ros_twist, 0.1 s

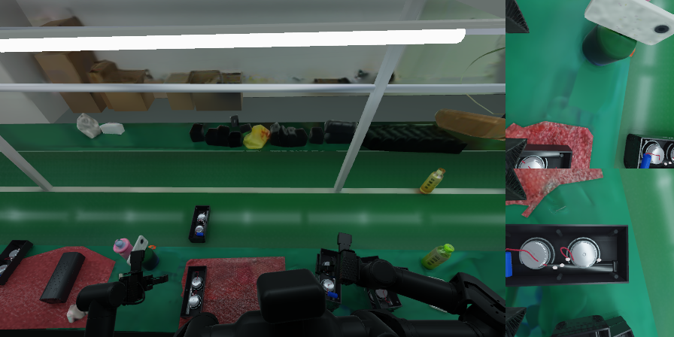R 244 -249 244, 20 -6 -98, -29 -96 0, 108. L 287 528 175, 42 5 -91, 11 -99 0, 108. Camera -75 70 1246, 69 0 -73, -3 -100 -3

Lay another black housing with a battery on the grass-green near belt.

right_twist: {linear: {x: 0.074, y: -0.019, z: -0.175}, angular: {x: -0.14, y: -0.52, z: 0.05}}
right_gripper: {position: 0.108}
left_twist: {linear: {x: 0.000, y: 0.000, z: 0.000}, angular: {x: 0.00, y: 0.00, z: 0.00}}
left_gripper: {position: 0.108}
